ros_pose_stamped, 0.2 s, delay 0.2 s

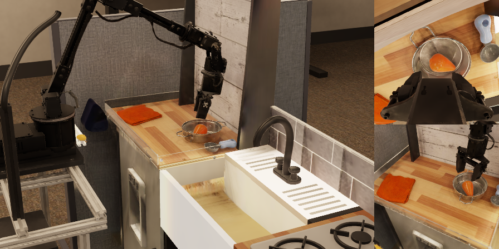R 348 -40 69, -17 4 -98, -35 -93 2, 43. Camera -220 -1189 543, 39 84 -37, 91 -42 1
pose: {position: {x: 0.3481, y: -0.0405, z: 0.0687}, orientation: {x: -0.980, y: 0.180, z: 0.088, w: 0.004}}
gripper: {position: 0.0430}

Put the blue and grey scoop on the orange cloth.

pose: {position: {x: 0.3518, y: -0.0598, z: 0.0751}, orientation: {x: -0.832, y: 0.550, z: 0.063, w: 0.028}}
gripper: {position: 0.0436}
